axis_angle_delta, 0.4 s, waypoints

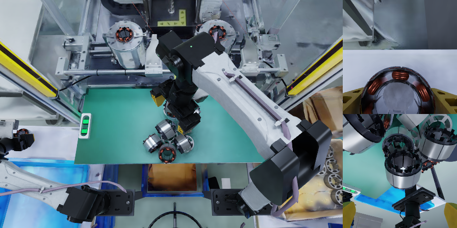R 239 4 395, -21 28 -94, -79 -62 -1, 89. L 269 674 45, 59 -4 -81, -4 -100 1, 60. Camera 45 -3 944, 34 1 -94, -1 -100 -1

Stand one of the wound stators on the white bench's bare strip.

right position: -1.0 0.5 -4.5; rotation: 0.30 -0.90 0.33 0.3; gripper: 8.4
left position: 0.0 0.0 -1.4; rotation: 0.87 0.44 -0.21 0.8; gripper: 2.0
